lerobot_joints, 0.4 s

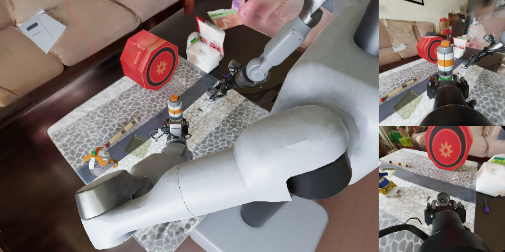R joints -2 33 -93 85 87 10 14, 471 -303 51, 60 20 -77, 32 -95 0, 56. L joints 4 -49 87 -94 -64 -17 -20, 459 -15 155, 58 -67 -46, -75 -66 0, 56. Camera 28 449 992, 36 -46 -82, -79 -62 0
{"right_j1.pos": -1.7, "right_j2.pos": 32.6, "right_j3.pos": -92.7, "right_j4.pos": 85.0, "right_j5.pos": 87.5, "right_j6.pos": 9.8, "right_j7.pos": 14.5, "right_grip.pos": 64, "left_j1.pos": 4.0, "left_j2.pos": -49.2, "left_j3.pos": 86.8, "left_j4.pos": -94.3, "left_j5.pos": -63.5, "left_j6.pos": -17.1, "left_j7.pos": -20.1, "left_grip.pos": 64}

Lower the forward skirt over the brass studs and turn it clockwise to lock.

{"right_j1.pos": 10.7, "right_j2.pos": 23.2, "right_j3.pos": -93.5, "right_j4.pos": 97.9, "right_j5.pos": 78.7, "right_j6.pos": -1.6, "right_j7.pos": 8.8, "right_grip.pos": 17, "left_j1.pos": 4.0, "left_j2.pos": -49.2, "left_j3.pos": 86.8, "left_j4.pos": -94.3, "left_j5.pos": -63.5, "left_j6.pos": -17.1, "left_j7.pos": -20.1, "left_grip.pos": 17}
